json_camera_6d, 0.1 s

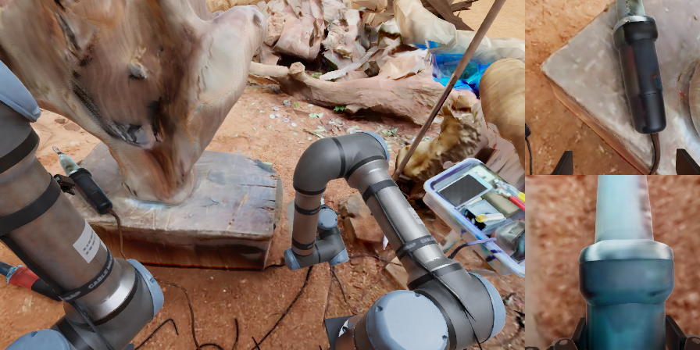R 239 275 1340, 3 39 92, 97 22 -13, 68. L -593 78 862, -6 30 95, 78 -59 23, 88. Camera 886, 6 -67 -74
{"right": {"position": [0.239, 0.275, 1.340], "rotation": [0.253, -0.896, 0.366, 0.967, 0.220, -0.129], "gripper": 0.068}, "left": {"position": [-0.593, 0.078, 0.862], "rotation": [-0.628, -0.754, 0.194, 0.776, -0.587, 0.232], "gripper": 0.088}}

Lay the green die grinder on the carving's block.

{"right": {"position": [0.239, 0.275, 1.340], "rotation": [0.254, -0.895, 0.366, 0.967, 0.222, -0.128], "gripper": 0.028}, "left": {"position": [-0.592, 0.082, 0.857], "rotation": [-0.623, -0.758, 0.193, 0.779, -0.579, 0.241], "gripper": 0.088}}
